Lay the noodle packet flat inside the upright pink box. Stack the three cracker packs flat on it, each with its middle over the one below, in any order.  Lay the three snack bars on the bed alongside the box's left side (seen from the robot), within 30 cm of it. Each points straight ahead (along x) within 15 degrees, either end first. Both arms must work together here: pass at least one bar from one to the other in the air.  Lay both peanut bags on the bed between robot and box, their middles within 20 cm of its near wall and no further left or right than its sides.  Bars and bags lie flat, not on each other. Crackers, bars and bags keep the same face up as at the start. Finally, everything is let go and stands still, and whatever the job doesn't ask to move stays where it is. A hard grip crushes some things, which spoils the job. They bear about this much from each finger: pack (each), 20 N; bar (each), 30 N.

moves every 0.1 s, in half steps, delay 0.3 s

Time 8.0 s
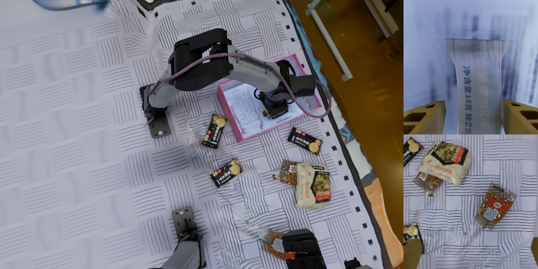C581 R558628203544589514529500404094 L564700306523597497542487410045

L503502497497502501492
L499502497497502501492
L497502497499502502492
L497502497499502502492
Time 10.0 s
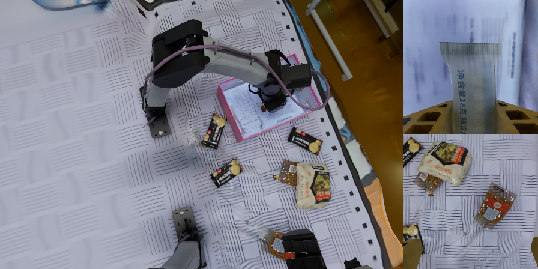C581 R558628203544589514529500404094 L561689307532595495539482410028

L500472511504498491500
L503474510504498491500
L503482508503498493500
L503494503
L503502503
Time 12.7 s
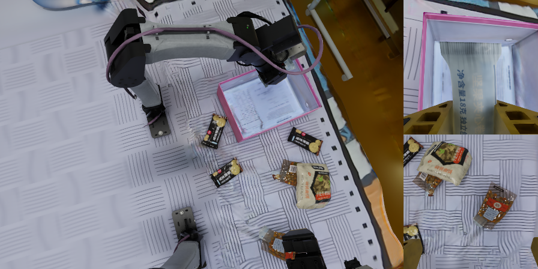C581 R558628203544589514529500404094 L555661326556582507538482409028

L440564588506526524500
L452600569496530533500
L459622555486532535500
L474622528480530531500
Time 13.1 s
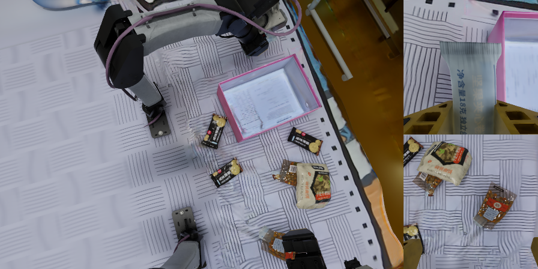C581 R558628203544589514529500404094 L543662349551584516540493408028

L489604513478524524500
L507578498481518516500
L515562495482514512500
L514550492484508509500
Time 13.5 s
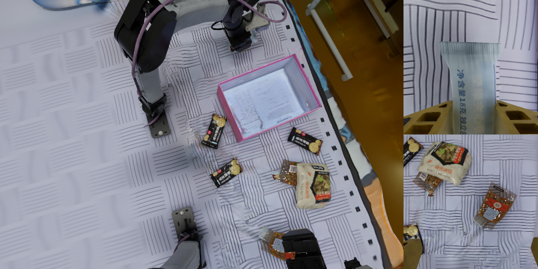C581 R558628203544589514529500404094 L534683360533594506533495406028

L512542492484506507500
L511532489485504505500
L512524492487504501500
L512510492489502500500
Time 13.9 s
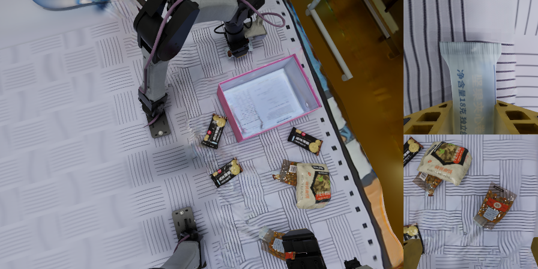C581 R558628203544589514529500404094 L533695360524597498529491405028

L512502492492502499500
L511498494493502497500
L510500491493502497500
L510500491493502497500
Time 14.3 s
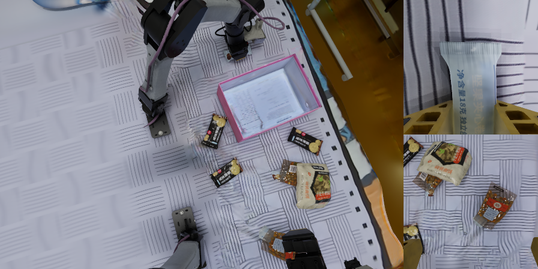C581 R558628203544589514529500404094 L534700360521598495528489405028

L510500491493502497500
L507500492492502499500
L505498493
L502498494
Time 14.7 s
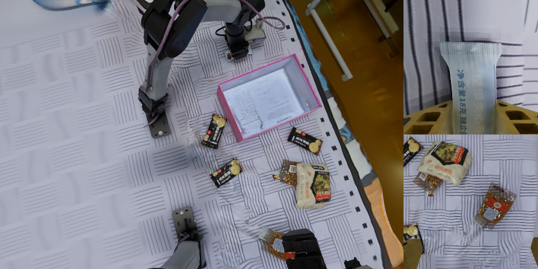C581 R558628203544589514529500404094 L534700360522597494528488405028

L498500495
L497500497
hold
hold
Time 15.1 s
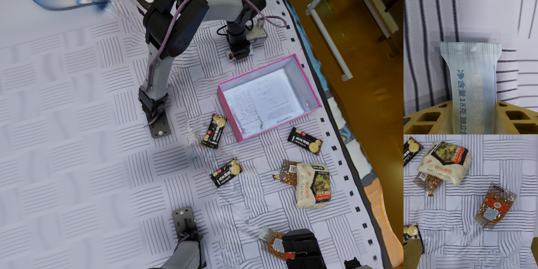C581 R558628203544589514529500404094 L535699359523597492527485405028

hold
hold
R502508505495494496466 L500500500503500499519
R503514508492488493466 L502500501503500499519
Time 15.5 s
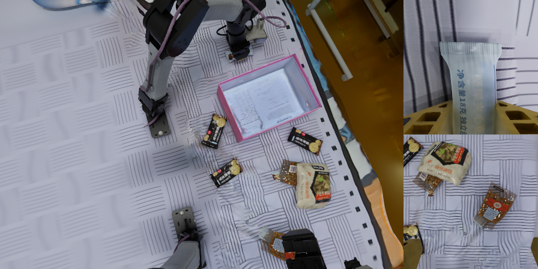C581 R558628203544589514529500404094 L535699359522597491527485405028

R508528518485476483481 L499488502503500497512
R512530524478466474500 L494476504506498496500
R519534529471458463500 L492446505513496490500
R529532531467454457500 L486416508520496482500
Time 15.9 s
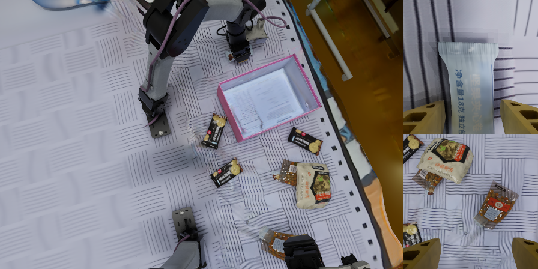C581 R558631204543589514532499405061 L535699359523597490527484405046

R537532532467454453500 L478386513525492475500
R541530533466454450500 L473376520528490472500
R543528532466458450500 L461380528527486474500
R545524534466460450500 L453390527526484476500
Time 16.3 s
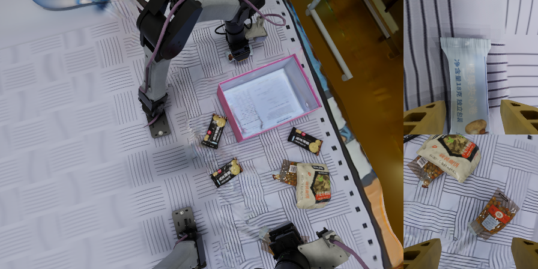C581 R557641209549586513551484415060 L534693358527596494527487405046

R545520534466462450500 L447404527525482480500
R545520534466464450500 L446410522524482482500
R543520534468466451500 L456424519521486485500
R543518534468466451500 L464436516518488486500
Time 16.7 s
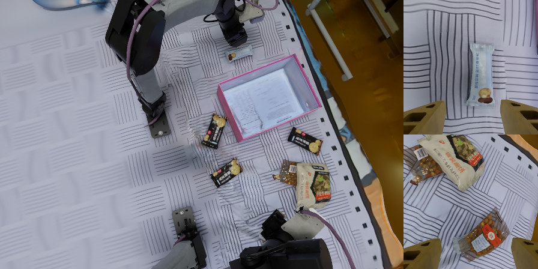C581 R559650214558580513564465431060 L530675363540591508531495405046

R542518536467468453500 L474456511514490491500
R541516537468470455500 L481468505511494494500
R541514539467472457500 L487482501508496497500
R541520539467474459500 L489488502505496498500
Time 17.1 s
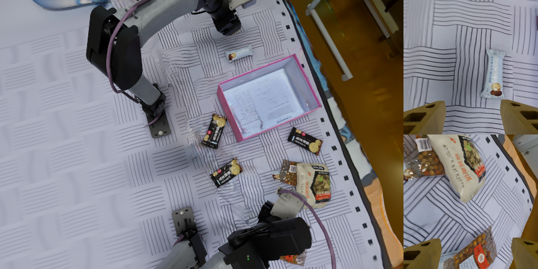C581 R562662219568572513569442456060 L523661367548585522539502408046

R538522536467478464500 L490492503505496498500
R536518535469480464500 L491492501505496498500
R533506530474484468500 L493492502505498498500
R531498525479488471500 L493492502505498498500
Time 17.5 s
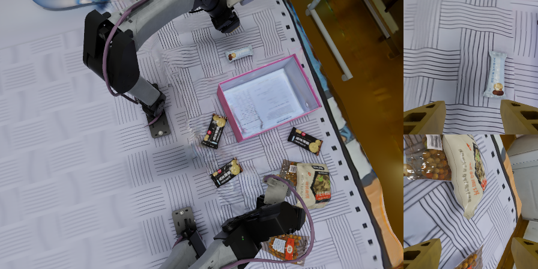C581 R565671225575564514566427480060 L522659367549584524540503408046

R527492519484492475500 L495490502505498498500
R522492515487494478500 L497492503
R515490510491496484500 L500496504
R510486506496498488500 L500500504
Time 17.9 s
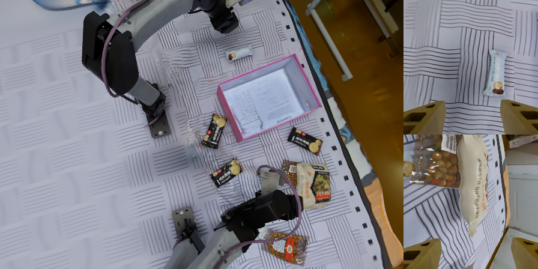C581 R568677229580559513560420498060 L521659367549583525541503409046

R507486505500500489500 L502500505
R505488504499500491500
R503490503500502494500
R504492501
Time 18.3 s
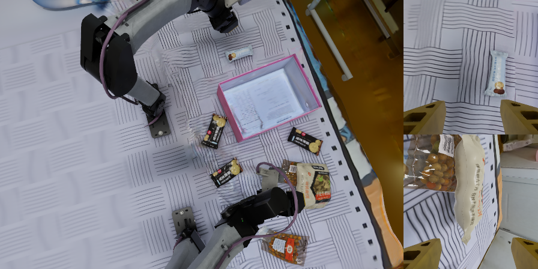C581 R569677230582556513556417503060 L521658367549583526541504409046

R504492501
R504494501
R502498501
hold
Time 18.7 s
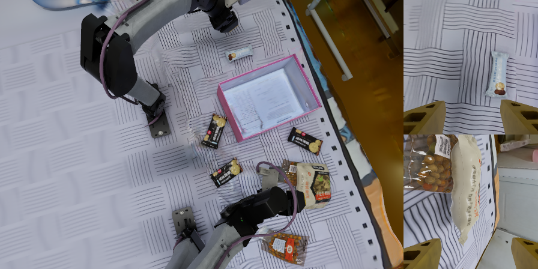C581 R569676230583554513554416503060 L521658367550583527541505409046

hold
hold
hold
hold
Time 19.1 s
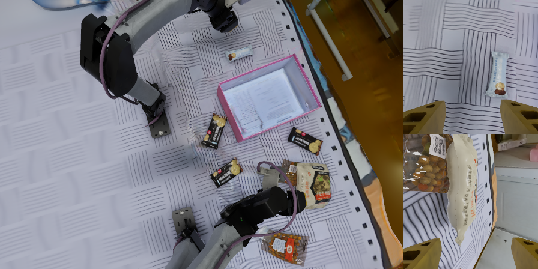C581 R570675231584553512553415502060 L521658367550583527541505409046

hold
R509508499499502504500
R518516498495502507500
R537530497494506510500
R554528499494510510500
R563526499495510509500
R563524499495510507500
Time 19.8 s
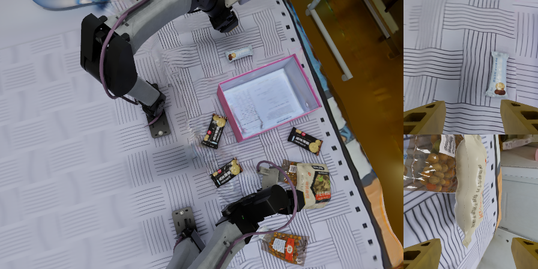C581 R570679231582556510556417505060 L521658367550583527541505409046

R555518498496508505500
R550514498498508506500
R545512496499508504500
R543514493499508504500
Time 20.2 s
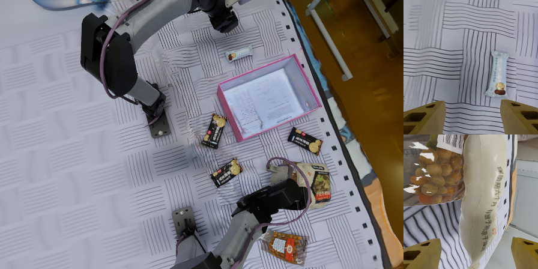C581 R577686231578562504562422506060 L521658367549583526541505409046

R535516492499506504500
R531512493499506504500
R524502494500504500494
R519494496501502498494
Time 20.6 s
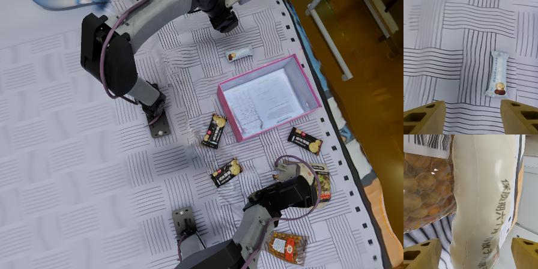C581 R584690231576565500565424506060 L521658367549583526541505409046

R513494494501502498488
R513494494500502500488
R511494494500502500488
R508496495500502500488
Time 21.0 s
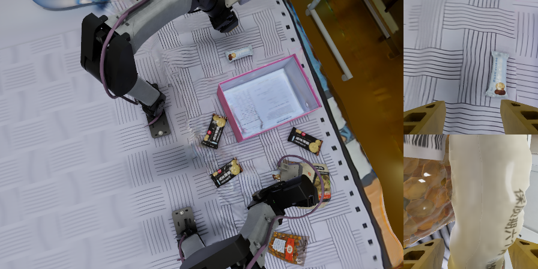C581 R586692231575566499566425505053 L521658367549583527541505409046

R506500496499502502488
R503500497499500502488
R501500498499500502488
R499500497499500502488
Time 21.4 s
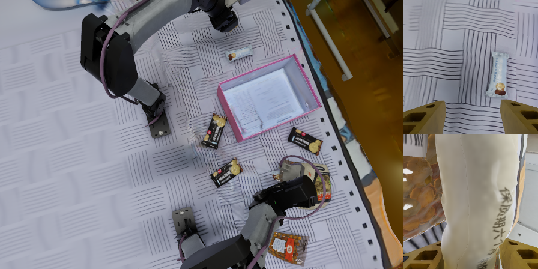C581 R587691230576565498565424505037 L521658367550583527541505409046

R498502499499500502494
R498502499500500500494
R498488499503500497494
R498474499505500493504
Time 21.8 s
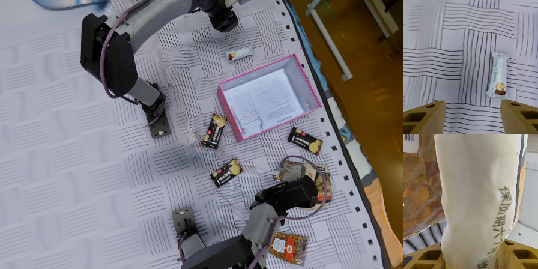C581 R588691230576565498565424505033 L521658367550583527541505409046

R500446500510500487500
R499418502512500481500
R501402503516500476500
R502402505516500474500
R501426503512500479500
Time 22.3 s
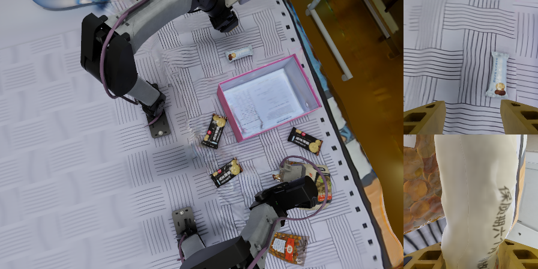C581 R587689230576565498565424504033 L521658367550583527541505409046

R499448502510500485500
R497466501507500488500
R497474501506500490500
R497476501505500491500
